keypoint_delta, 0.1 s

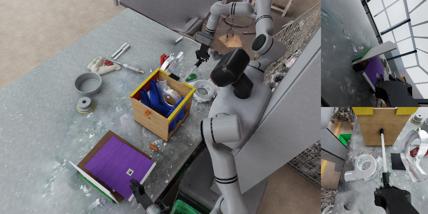R 243 948 967, -15 97 -21, -80 0 59, 6. L -111 936 235, -58 33 74, 8 -88 46, 30. Camera 1090, 0 83 56, 100 0 0

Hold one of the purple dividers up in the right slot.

R500500500 L532517491478483483481479494
